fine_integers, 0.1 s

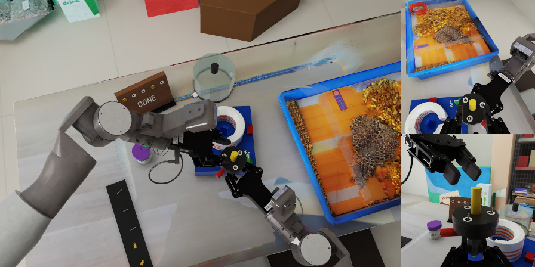R 372 -117 139, 91 41 0, 41 -91 -1, 20. L 379 -97 245, -28 -77 -57, -94 34 0, 32. Camera 160 26 985, 34 -11 -93, -31 -95 0
37238,-11661,13857,-19846,-4153,-19788,1982,37908,-9729,24492,13015,-18551,6729,3239

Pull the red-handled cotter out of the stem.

37321,-11753,14042,-19991,-3930,-19943,0,37874,-7438,24467,14195,-17800,7447,2808
